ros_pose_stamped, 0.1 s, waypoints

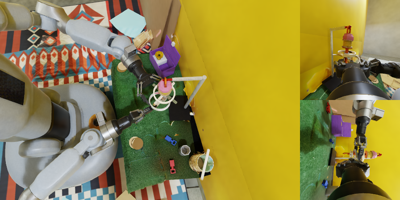R 487 -29 148, 95 30 2, -2 0 100, 1. L 508 -15 182, 39 -91 -11, -91 -40 5, 89. Camera 422 -247 848, 7 34 -94, 98 -19 0
right_pose: {position: {x: 0.4868, y: -0.0290, z: 0.1482}, orientation: {x: 0.411, y: 0.567, z: 0.574, w: 0.425}}
right_gripper: {position: 0.0007}
left_pose: {position: {x: 0.5080, y: -0.0154, z: 0.1823}, orientation: {x: 0.632, y: -0.392, z: 0.548, w: 0.382}}
left_gripper: {position: 0.0894}

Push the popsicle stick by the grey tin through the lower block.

right_pose: {position: {x: 0.4880, y: -0.0264, z: 0.1480}, orientation: {x: 0.415, y: 0.570, z: 0.570, w: 0.421}}
right_gripper: {position: 0.0000}
left_pose: {position: {x: 0.5086, y: -0.0147, z: 0.1831}, orientation: {x: 0.632, y: -0.391, z: 0.548, w: 0.383}}
left_gripper: {position: 0.0788}
